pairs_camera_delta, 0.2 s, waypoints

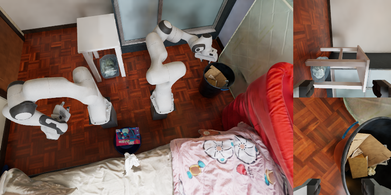R 555 -341 1526, 25 57 78, 79 34 -50, 53. L -677 68 1358, 13 -87 47, 1 -47 -88, 77. Camera 1188, 0 -43 -90

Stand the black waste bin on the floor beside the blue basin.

R: position x=+3 y=+4 z=-5 rotation rx=+0.9 ry=+0.0 rz=+1.3 grip=+3 | L: position x=+0 y=+0 z=+0 grip=+1
